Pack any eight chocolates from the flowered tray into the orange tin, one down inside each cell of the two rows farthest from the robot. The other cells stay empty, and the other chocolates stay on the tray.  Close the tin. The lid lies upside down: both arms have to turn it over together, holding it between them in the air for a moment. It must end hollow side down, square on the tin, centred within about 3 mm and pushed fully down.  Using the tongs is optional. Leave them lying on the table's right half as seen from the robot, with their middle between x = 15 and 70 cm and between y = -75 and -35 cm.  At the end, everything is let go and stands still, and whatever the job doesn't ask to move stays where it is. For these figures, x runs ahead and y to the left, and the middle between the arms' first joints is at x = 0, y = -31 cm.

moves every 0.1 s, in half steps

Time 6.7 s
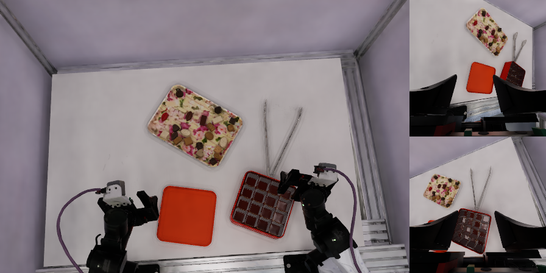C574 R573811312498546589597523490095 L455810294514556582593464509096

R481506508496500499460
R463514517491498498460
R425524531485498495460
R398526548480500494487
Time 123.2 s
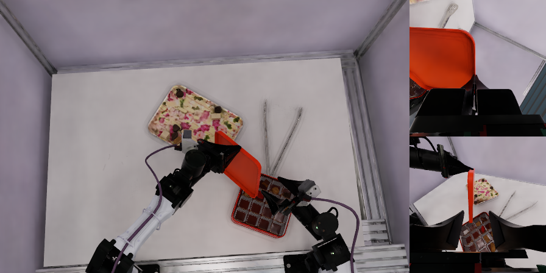C574 R551807305435505576575517564066 L528799331563538568503411546003

R454448558520502514500 L496414536518486471498
R459454552517504513500 L493424524518492480498
R464452551515504511500 L494430520519494483498
R479444535517504513500 L494434518517496486498
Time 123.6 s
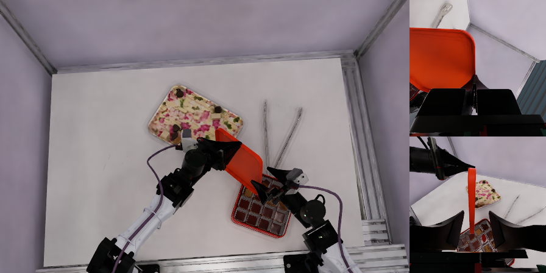C574 R545809312434505575575517564066 L528798333562534571497411546002

R490438521517504513500 L493436516517496486498
R495440507517504513500 L495440513516496488498
R497452503514502509500 L496448511514498489499
R497458503510502508500 L497462505509498494498
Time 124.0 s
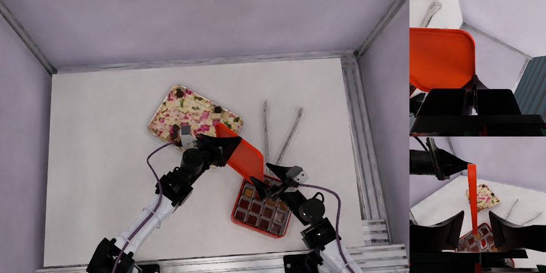C574 R544806314435501576575516564066 L527792335562528573492409541002

R498462502510502508500 L498478500505500497498
R498468500508502506500 L499492496
R498478500505500505500 L499498496
R500490500 L499498496
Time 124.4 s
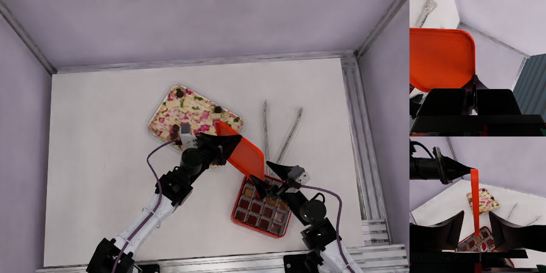C574 R543802315436496576575516564066 L527790336562525574490408539002

L499498496
L499500496
R500504500 L499500496
R500504500 L499498496
R500504500 L499498496
R500504500 L499498496
R500504498
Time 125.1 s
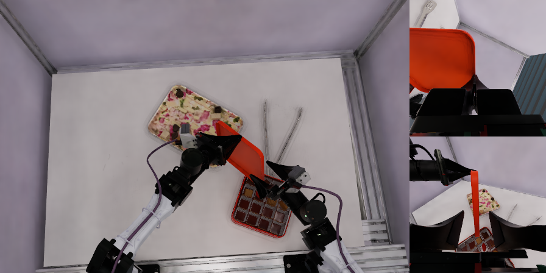C574 R543801315436495576575516564066 L527790336562525574490408539002

R500504498
R500504498 L500504498
R500504498 L500506498
R500504500 L500506500
R500504500 L500506500
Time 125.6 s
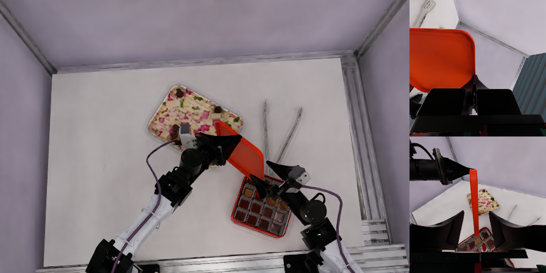C574 R543801315436495576575516564066 L527789336562525574490408539002

L500506500
L500504500
hold
hold
R500504500500500500460
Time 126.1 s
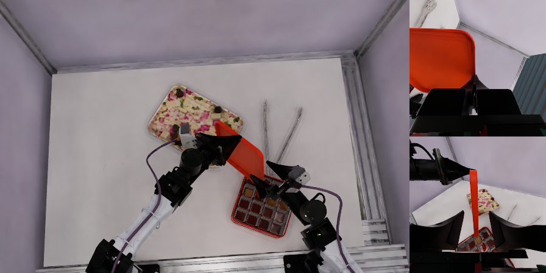C574 R543801315436495576575516564060 L527789336562525574490408539002

R500502500500500500460
R500502500500500500460
R500502500500500500472
R500502498505498495477 L495502495505498495499
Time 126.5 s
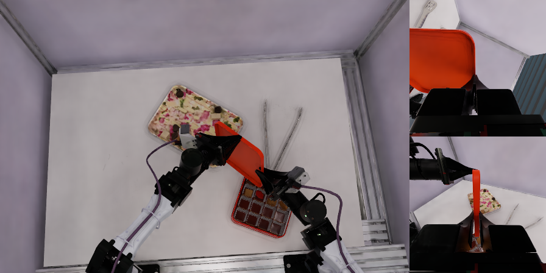C574 R543801314434495575574516565013 L527789336562525574490408539002

R502502502510498490487 L490500490510494490499
R500502500520494481487 L481500482520490481499
R502502502529490473487 L478498474527486473499
R505500503534488470490 L474496477532484470499
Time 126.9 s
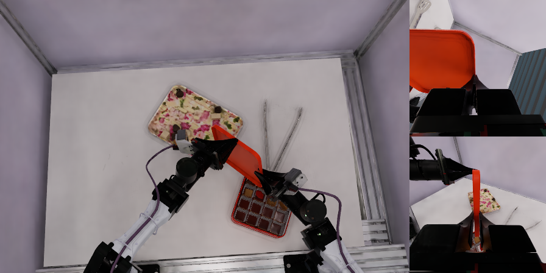C574 R542802313430496571571507570013 L524790333561514578481407531002

R505498505537490471490 L477496479535482472499
R506496507534492476490 L480494484529484475499
R506494507532494480490 L482490486526486480499
R506494507524498486490 L490492490520490487499
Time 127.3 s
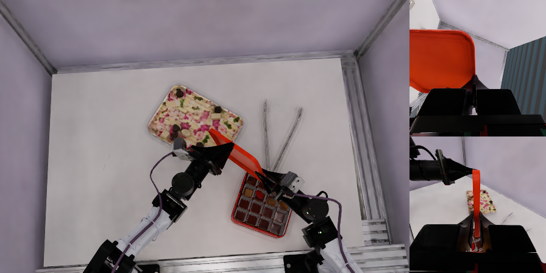C574 R542802313425495566566491574013 L522789330557498582470407518002

R508498506519500492490 L493496495512492491499
R508502506511502493490 L496502501507494496499
R508504506507502496490 L498506502503496497499
R506508507505504495490 L497510503
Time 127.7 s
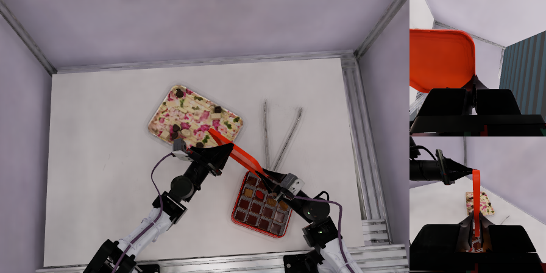C574 R542800313424493565565487575013 L521788329556493583468406514002

R505510505505504495490 L497512503
R505510505503504497490 L499514504
R507510505 L499514504
R506508507 L499512506
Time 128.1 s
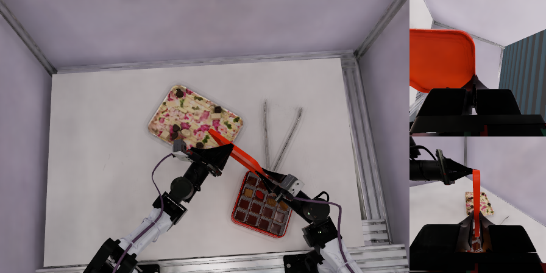C574 R542801313424493565565485575013 L521788329556492583467407513002

R505504505 L499508504
R505502505 L497506505
R505502503 L499506504
R505502503 L499504504
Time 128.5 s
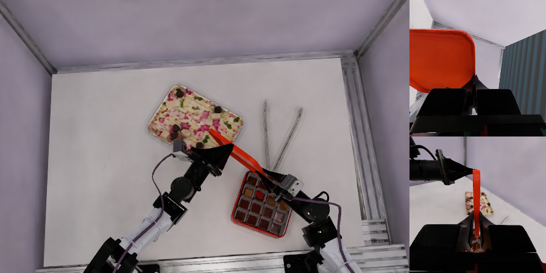C574 R542801313424493565565484574013 L521789329555492583467407513002

R503502503 L498504502
R503500503 L498504502
R503500503
hold
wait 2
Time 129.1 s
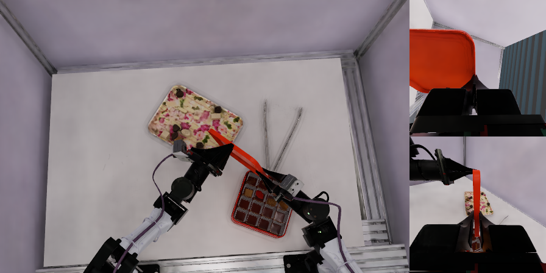C574 R542802313425493565565484574013 L521789329555492583467407513002

L502502500498500500520
L502502500498500500520
L502502500498500500517
R492498492500494500490 L505502495
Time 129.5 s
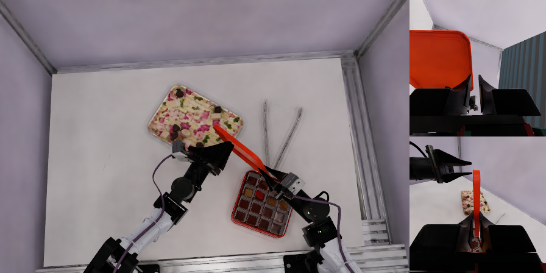C574 R544802315428494569569484570013 L520789330552492585465407512021

R487494487500490500490 L507502494500506502500
R487494487500490500490 L507502494500506502500
R487492489502490502490 L505502495
R490490490502492502490 L495504477
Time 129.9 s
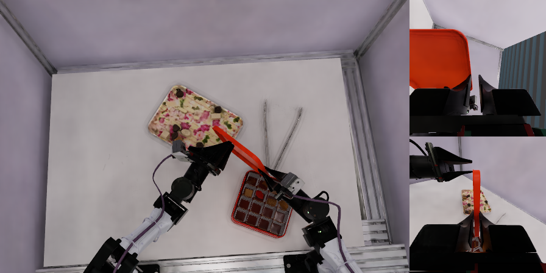C574 R544803315427495569568484571013 L521789330553492585466407513021

R492488494502494502490 L483506461
R495488495 L462510433507506511500
R497490497 L446500414516506517500
R499488494505502495490 L448490417535512535500
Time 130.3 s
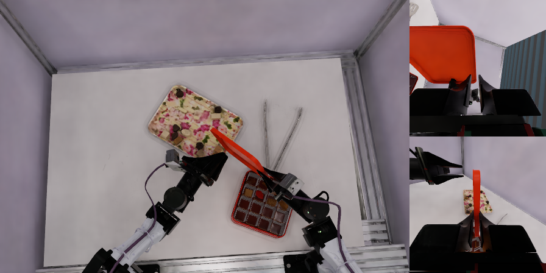C574 R543803314426495567567484573013 L515791321555493583470405512021

R502486489505506487490 L461490429550518550500
R504484481507510470490 L471502445558522567500
R509482477510518455490 L478520450560524577500
R517486476511526440490 L484530446561526580500
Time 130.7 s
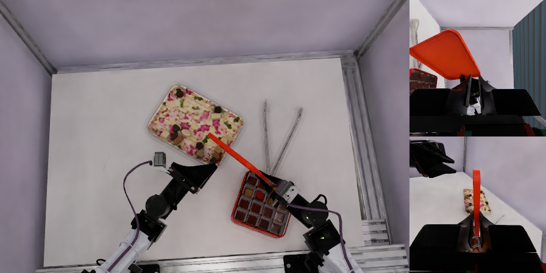C574 R541798309425499566564473572013 L509788314564488576495401489021

R525502474508532426490 L487532443564528582500
R534518478508540416490 L491546453564528584479
R545524480508544410490 L494558464564528584479
R553526482510548408490 L497566478564528584488
